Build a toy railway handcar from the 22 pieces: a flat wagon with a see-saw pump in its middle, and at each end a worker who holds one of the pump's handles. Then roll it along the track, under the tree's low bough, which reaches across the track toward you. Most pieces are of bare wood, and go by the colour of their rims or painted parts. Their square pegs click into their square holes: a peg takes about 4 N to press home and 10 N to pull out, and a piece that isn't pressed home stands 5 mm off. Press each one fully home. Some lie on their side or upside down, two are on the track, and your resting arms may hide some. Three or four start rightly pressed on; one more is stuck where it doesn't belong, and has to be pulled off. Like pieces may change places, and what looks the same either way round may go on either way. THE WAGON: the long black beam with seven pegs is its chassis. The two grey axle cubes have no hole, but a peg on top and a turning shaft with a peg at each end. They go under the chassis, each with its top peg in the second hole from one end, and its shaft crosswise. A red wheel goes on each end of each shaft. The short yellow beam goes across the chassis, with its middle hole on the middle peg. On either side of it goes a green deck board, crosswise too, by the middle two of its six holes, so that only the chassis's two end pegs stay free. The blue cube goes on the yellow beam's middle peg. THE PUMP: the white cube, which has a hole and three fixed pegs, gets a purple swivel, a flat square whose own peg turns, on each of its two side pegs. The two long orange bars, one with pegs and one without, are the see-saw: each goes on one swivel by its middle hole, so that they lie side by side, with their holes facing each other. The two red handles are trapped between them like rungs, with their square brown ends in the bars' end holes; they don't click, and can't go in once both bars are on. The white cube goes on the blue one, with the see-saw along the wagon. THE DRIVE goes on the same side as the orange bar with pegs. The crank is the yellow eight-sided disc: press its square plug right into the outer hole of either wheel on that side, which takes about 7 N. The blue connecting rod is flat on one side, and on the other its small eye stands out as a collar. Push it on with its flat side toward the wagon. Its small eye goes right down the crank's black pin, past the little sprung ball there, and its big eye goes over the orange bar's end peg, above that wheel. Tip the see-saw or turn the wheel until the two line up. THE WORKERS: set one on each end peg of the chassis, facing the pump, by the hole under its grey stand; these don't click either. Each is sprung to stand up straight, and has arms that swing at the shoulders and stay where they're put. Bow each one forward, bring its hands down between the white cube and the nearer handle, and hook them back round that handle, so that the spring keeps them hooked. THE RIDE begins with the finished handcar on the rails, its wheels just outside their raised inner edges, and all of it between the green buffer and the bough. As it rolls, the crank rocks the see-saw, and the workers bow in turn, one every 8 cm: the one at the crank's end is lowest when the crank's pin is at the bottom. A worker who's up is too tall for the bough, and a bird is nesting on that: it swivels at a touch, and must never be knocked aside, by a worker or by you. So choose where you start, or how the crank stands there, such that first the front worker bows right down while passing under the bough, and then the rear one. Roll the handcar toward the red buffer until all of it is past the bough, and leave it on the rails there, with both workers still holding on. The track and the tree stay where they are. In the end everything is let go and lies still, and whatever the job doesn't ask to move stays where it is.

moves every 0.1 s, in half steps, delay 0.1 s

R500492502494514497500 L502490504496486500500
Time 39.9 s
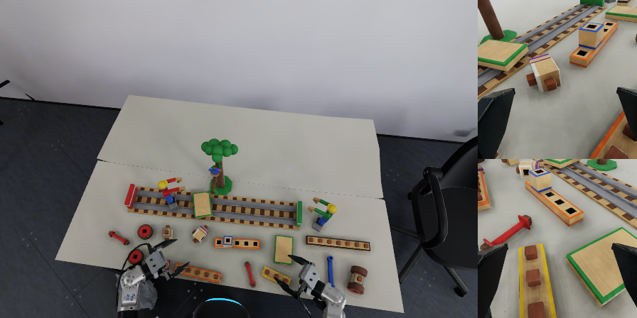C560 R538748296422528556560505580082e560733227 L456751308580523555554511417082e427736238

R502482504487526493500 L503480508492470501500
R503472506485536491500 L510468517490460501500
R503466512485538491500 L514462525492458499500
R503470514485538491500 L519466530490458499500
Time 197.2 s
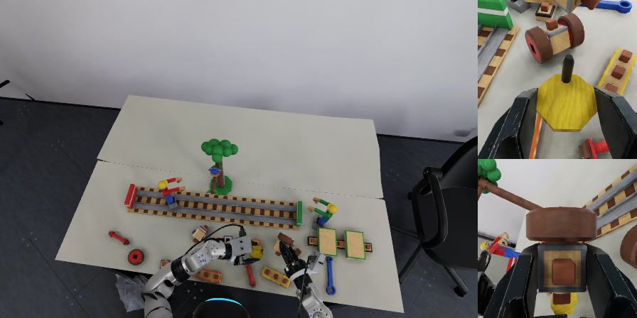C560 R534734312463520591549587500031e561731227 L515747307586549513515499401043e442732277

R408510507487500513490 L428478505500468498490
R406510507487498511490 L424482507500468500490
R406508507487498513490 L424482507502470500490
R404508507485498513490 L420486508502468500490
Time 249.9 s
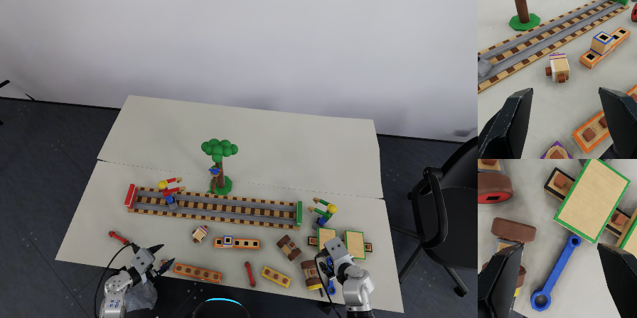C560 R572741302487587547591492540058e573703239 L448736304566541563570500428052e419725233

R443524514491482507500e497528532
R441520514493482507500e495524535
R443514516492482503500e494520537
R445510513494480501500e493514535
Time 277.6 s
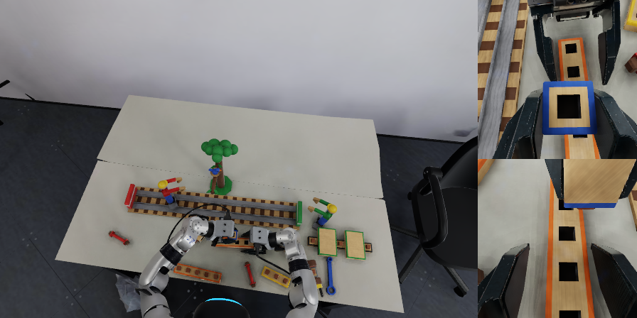C560 R505760317414552503503500600048e548728273 L500752320577564499492509401031e441724283

R509496505
R507494505
R507494505
R507494505
R507494505
R507494505
R507496505
R506496503
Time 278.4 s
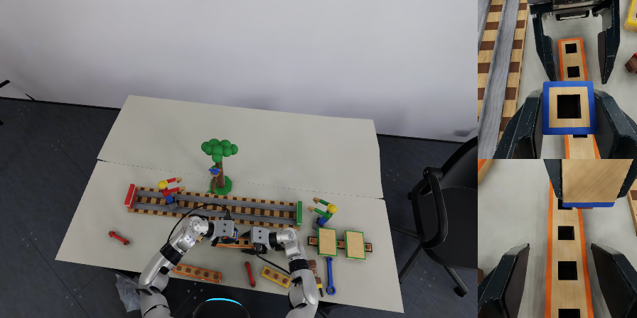C560 R505760318414551503504500600048e548728273 L500752320577564499492509401031e441724283

R504498502
R504498502
R504498502
R504500502
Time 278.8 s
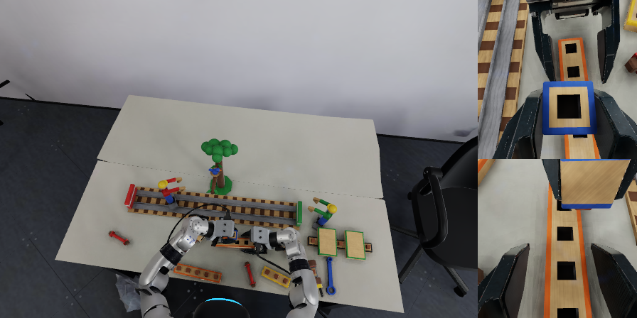C560 R505759318414551504504500600048e549728271 L500752320577564499492509401031e441724284

R504500502
R504500502
R504500502
R504500502
R504500502
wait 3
R502486498511506509500 L500496498485500491490
R504470496522510520500 L502494496472498485490
R501448488531512527500 L503488494462498478490
R499432486535512531500 L505480491461498476490
R500424478535512531500 L503474488461498474490
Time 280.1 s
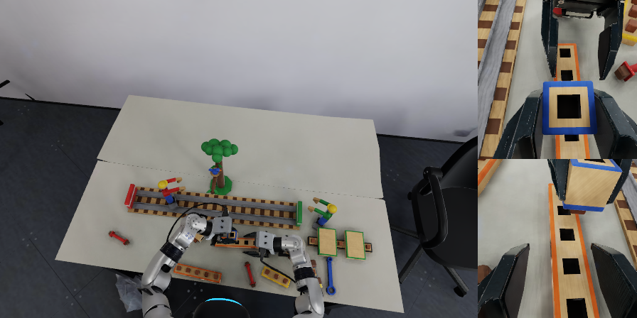C560 R507756316410541514511491599048e553731266 L500752319582557491493493400031e443724284

R501420474535512531500 L503470486461498474490
R503420470535512531500 L504466483461500474490
R505422467537512531500 L506464481459500474490
R505426465537512531500 L506462479459500474490
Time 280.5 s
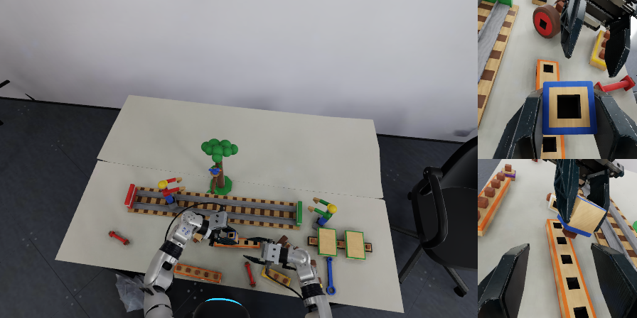C560 R508745310406522527522476595048e558733255 L501747317589541480492472404031e444725284

R508430463537512531500 L504460478459498474490
R508436461535512531500 L504460476459500476490
R508440461535514531500 L504460476459500476490
R506446461535514531500 L506456475459500474490
